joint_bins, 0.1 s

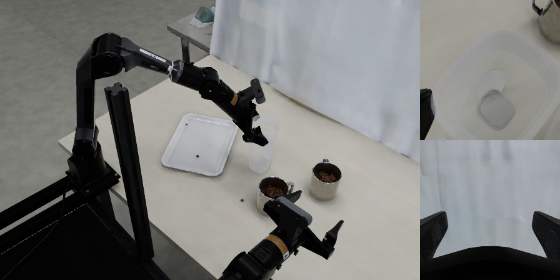R joints -17 1 0 3 9 0, 190 -303 230, 100 -1 -9, 2 100 4, 100. L joints -39 104 -70 1 21 -1, 372 0 159, 50 -40 -77, -62 -79 0, 100. Camera -374 -539 967, 52 51 -68, 70 -71 0

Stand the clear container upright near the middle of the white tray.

128 128 128 128 128 128 255 128 130 127 128 127 128 255
